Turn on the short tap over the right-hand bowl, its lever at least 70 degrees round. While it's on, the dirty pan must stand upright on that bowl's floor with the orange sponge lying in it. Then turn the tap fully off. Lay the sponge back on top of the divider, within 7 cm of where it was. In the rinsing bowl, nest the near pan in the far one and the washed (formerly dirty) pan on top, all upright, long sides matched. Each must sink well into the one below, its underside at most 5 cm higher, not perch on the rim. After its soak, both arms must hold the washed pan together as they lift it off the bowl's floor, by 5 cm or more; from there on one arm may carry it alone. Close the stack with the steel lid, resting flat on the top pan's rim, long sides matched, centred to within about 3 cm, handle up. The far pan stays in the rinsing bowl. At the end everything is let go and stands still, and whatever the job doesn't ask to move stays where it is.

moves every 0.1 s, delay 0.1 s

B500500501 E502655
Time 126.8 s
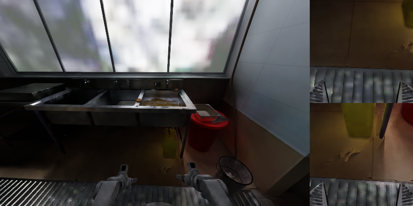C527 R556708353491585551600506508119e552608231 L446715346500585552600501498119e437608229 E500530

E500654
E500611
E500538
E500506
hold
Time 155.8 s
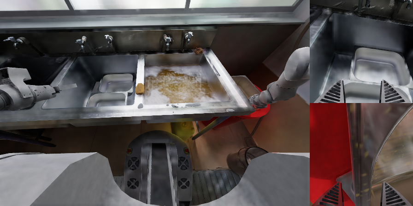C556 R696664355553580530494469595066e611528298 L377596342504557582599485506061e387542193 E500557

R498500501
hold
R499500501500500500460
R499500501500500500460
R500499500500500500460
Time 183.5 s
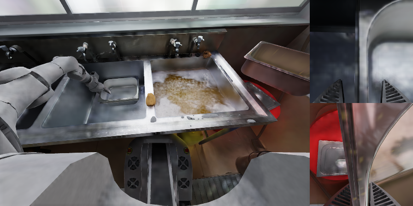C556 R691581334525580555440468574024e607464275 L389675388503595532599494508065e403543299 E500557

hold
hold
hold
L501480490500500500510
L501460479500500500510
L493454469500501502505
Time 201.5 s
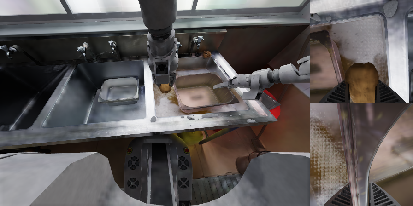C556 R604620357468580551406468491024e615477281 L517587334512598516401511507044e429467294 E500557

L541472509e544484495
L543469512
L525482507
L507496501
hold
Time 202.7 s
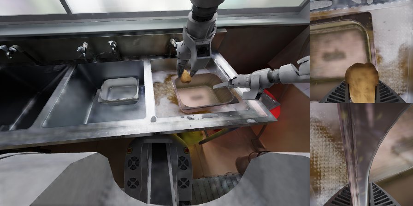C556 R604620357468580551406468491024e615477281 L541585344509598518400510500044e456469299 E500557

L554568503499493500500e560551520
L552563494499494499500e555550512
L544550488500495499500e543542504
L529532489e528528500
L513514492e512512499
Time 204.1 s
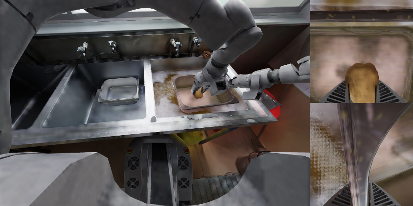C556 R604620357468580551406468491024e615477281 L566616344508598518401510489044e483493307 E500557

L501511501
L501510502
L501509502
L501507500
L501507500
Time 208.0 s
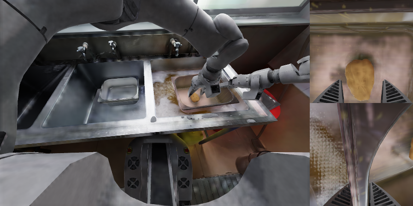C556 R604620357468580551406468491024e615477281 L564620345508598518401510489067e482497309 E500557

L481453504
L481454504
L488472503e490475490
L495489503e499485492
L500495502
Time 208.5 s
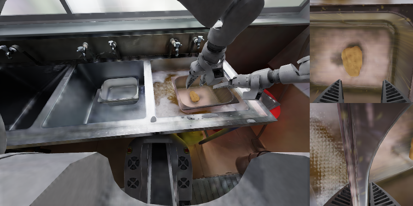C556 R604620357468580551406468491024e615477281 L557603346508598518401510488067e473484307 E500557

L501497500
L500498500
L500498500
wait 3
L496500505500500499500e495498501
L486501515501501497500e484494502
L471504526502502495500e469489502
L459504528502502492500e456485501
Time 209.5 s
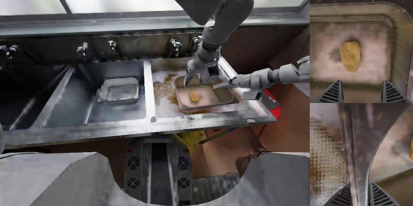C556 R604620357468580551406468491024e615477281 L553603350511598519401513490067e468482307 E500557

L453502521500502489500e446483498
L454500507498501487500e441484493
L462497492496501485500e442487489
L473494480494501484500e447490487
L484491477494500486500e457494487
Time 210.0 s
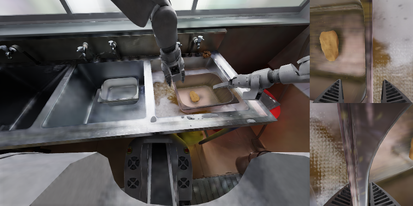C556 R604620357468580551406468491024e615477281 L533606353533593514406534491067e444475305 E500557

L492491484496500491500e473497491
L497495494499500496500e489498495
L499498500
hold
hold
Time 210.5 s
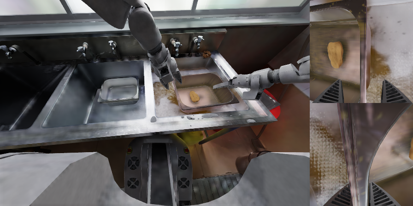C556 R604620357468580551406468491024e615477281 L530603348543590510411544489067e433474302 E500557

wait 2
L501506502
L504511503
L505515502
L506516502
L506516502
L506515501
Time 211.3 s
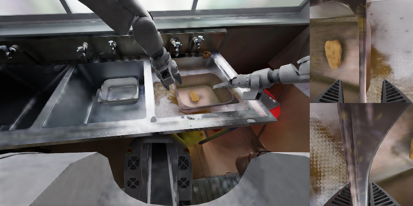C556 R604620357468580551406468491024e615477281 L532608349543590510411544490067e436476304 E500557

L505513501
L504509501
L504509501500499501500
L504509501
L504509500
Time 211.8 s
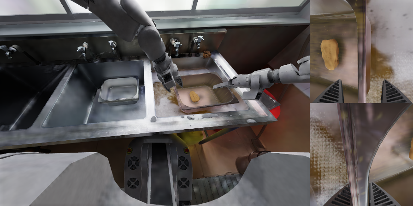C556 R604620357468580551406468491024e615477281 L534613350542590511411543490067e439479307 E500557

L504508500
L504508501
L504507501
L503506501
L503506500
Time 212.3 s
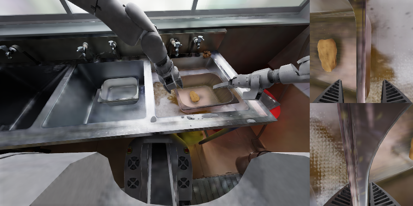C556 R604620357468580551406468491024e615477281 L535617351542590511410543489067e441481309 E500557

L503506500
L503505500
L503504501
L503504501
L502504500
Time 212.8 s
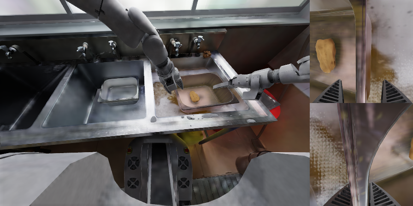C556 R604620357468580551406468491024e615477281 L536619351542590511410543489067e443483310 E500557

L502503500
L502503500
L502503501
L502503501
L502503500
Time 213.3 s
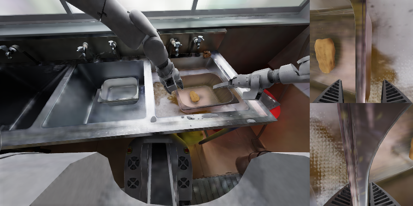C556 R604620357468580551406468491024e615477281 L537620351542590511410543489067e443484311 E500557

L502504499
L502504500
L502503500
L502503501
L502503501
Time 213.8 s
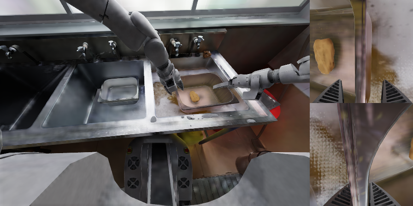C556 R604620357468580551406468491024e615477281 L537621351542590511410543489067e444485311 E500557

L502503500
L501502499
hold
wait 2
L501501500500500500460
L501500500500500500460
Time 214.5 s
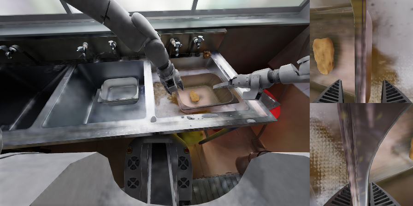C556 R604620357468580551406468491024e615477281 L538622352542590511410543489067e445485312 E500557

L501500500500500500460
L498502500500500501476
L498501500500500501477
L498501500500500501477
L498501500
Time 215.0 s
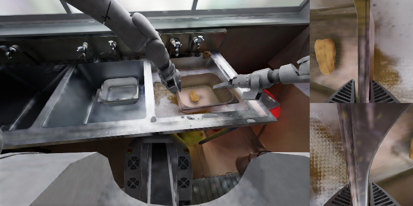C556 R604620357468580551406468491024e615477281 L539622351542590511411543489024e445485312 E500557

L498501500
L498501500
L498500500
L498500500
L498501500
L498501500
L498500500
R500500500500500499529 L498500500
R500500500500500499529 L498501500
R500499501500500500525
R500499500500500500505 L505496500
L504496501
L503498501
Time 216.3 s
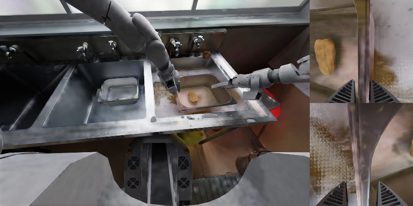C556 R604620357468580551406468491050e615477280 L537623351541591510410542489024e445485312 E500557

L502498500
R509481488
R518463476
R520453473
R519451475
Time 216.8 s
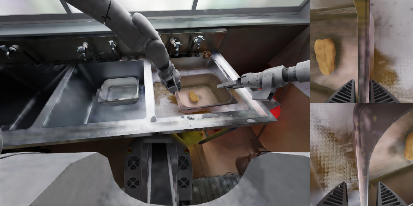C556 R609612351468580551406468492050e613471275 L538622351541590511410542489024e445485312 E500557

R511469486
R502488497e500494488
R499499498e503500494
hold
hold
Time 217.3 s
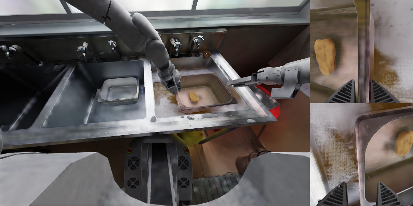C556 R613602346468580551406468491050e611464267 L538622351541590511410542489024e445485312 E500557

hold
R503498504500500499500e499499501
R511491519500501497500e494498506
R519481539500503493500e487495513
R520471556500504491500e480494520
R510461569501503492500e475494525
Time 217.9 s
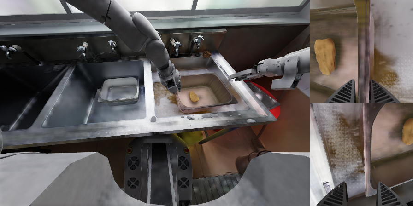C556 R617596357474581552404474493050e607463271 L538622351541590511410543489024e445485312 E500557

R492454576502502493500e471496528
R471451577502501495500e468497528
R450451571502499498500e467499527
R436457560502498501500e468501525
R432466546501497502500e472502521
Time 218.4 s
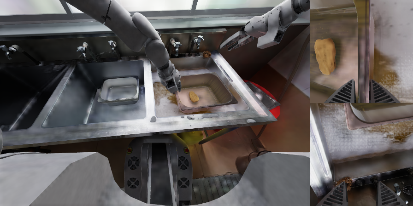C556 R605573392481581556402481494050e594461282 L538622351541590511410543489024e445485312 E500557

R441476530500497503500e478503516
R462487516500498502500e486502510
R484497506e494502505
R496500502
R499501500
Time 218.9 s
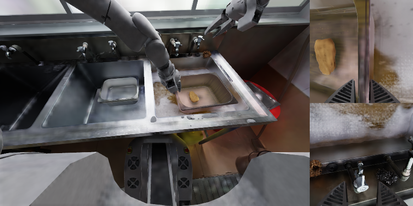C556 R581562407476579556403478489050e585462289 L538622351541590511410543489024e445485312 E500557

hold
hold
R499502501500500501469 L500504501500500502490
R499503502500500500469 L501508502500501504490
R498503502500500500486 L501511503499501506490
R498502502e491501505 L501512500499501507490
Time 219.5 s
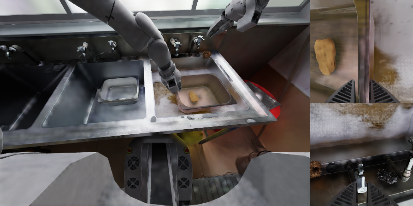C556 R581563407476579556403478490017e585462289 L538623353539592511409540490024e448486312 E500557

R499502503e490501506 L501512500499501506490
R500503502 L501512500499501506490
R500502502 L501510500499501505490
R501501502 L501510499499501505490
R501501502 L500512500499501505490
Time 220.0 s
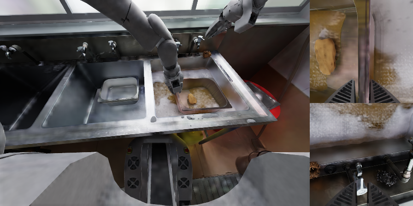C556 R580564407476580555403478489018e582462291 L539627353531595509406532491024e455488313 E500557

R501501503 L501512500499501505490
R501501503 L501512500499501505490
R500502503 L501512500499501505490
R500502503e494502504 L501512499499501506490
R500501503e494502504 L501511499499501505490
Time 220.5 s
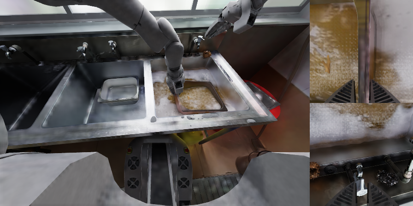C556 R580565408475579556403477490018e582463292 L540633355522597508403523491024e463492314 E500557

R501502502 L501511499499501503490
R500502502 L500512498
R501501503 L499513498
R501501503 L498513499
R500502502 L499512501
